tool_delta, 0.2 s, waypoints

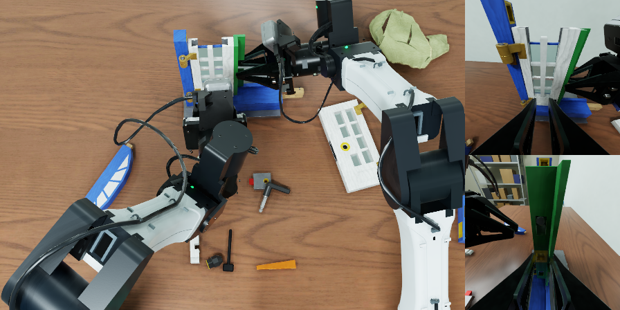R 18 766 447, -98 18 -4, -4 1 100, 22. L -33 751 382, -6 29 95, 100 0 7, 17. Camera 901, 0 94 34, 100 0 0

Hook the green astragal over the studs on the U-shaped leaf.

R500500500500500500478 L500500500500500500499
